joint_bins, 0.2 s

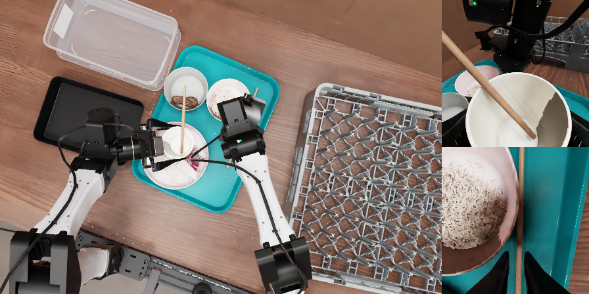R joints 36 139 115 -56 7 37, 434 41 38, 25 3 -97, 0 -100 -3, 18. L joints 14 93 39 2 69 51, 339 175 141, 44 -85 -27, -89 -46 1, 75. Camera 318 55 1034, 5 2 -100, 34 -94 0

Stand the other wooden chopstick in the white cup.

128 128 128 128 128 128 53 128 128 128 128 128 128 190
